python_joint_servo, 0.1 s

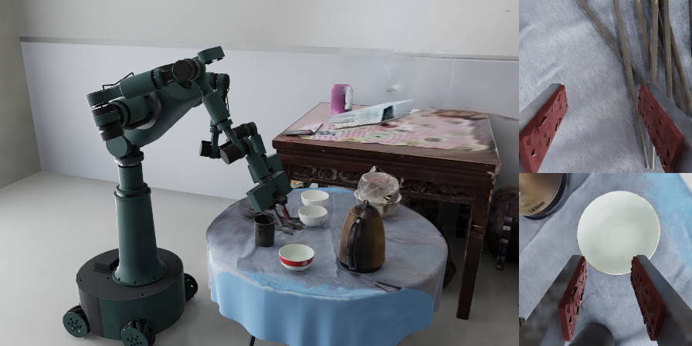R joints 64 99 87 79 50 3 -12, 568 -254 173, 46 2 -89, -42 -88 -23, 27. L joints -137 -115 143 -106 30 107 -16, 407 125 106, 36 -6 -93, -39 -92 -9, 42. Camera 1004 -1677 880, -32 88 -34, 94 34 0
right.servo_j([1.118, 1.724, 1.518, 1.370, 0.870, 0.058, -0.207])
right.gripper.move(0.027)
left.servo_j([-2.385, -2.001, 2.498, -1.846, 0.527, 1.866, -0.279])
left.gripper.move(0.042)

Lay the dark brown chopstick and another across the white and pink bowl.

right.servo_j([1.113, 1.713, 1.528, 1.376, 0.865, 0.041, -0.213])
left.servo_j([-2.347, -2.002, 2.523, -1.699, 0.486, 1.717, -0.422])
left.gripper.move(0.041)
